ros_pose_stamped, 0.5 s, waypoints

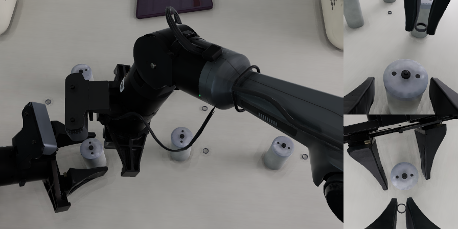R 269 63 102, -3 36 -93, 99 10 1, 12. L 268 101 39, 31 -84 -45, -94 -35 0, 60. Camera -2 -6 701, 46 -3 -89, -1 -100 3
right_pose: {position: {x: 0.2692, y: 0.0629, z: 0.1017}, orientation: {x: -0.659, y: -0.729, z: -0.126, w: 0.135}}
right_gripper: {position: 0.0118}
left_pose: {position: {x: 0.2683, y: 0.1013, z: 0.0390}, orientation: {x: 0.701, y: -0.485, z: 0.428, w: 0.299}}
left_gripper: {position: 0.0596}

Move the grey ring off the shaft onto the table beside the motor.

right_pose: {position: {x: 0.2688, y: 0.0513, z: 0.0191}, orientation: {x: -0.658, y: -0.730, z: -0.126, w: 0.137}}
right_gripper: {position: 0.0109}
left_pose: {position: {x: 0.2679, y: 0.1496, z: 0.0822}, orientation: {x: 0.712, y: -0.473, z: 0.433, w: 0.286}}
left_gripper: {position: 0.0623}
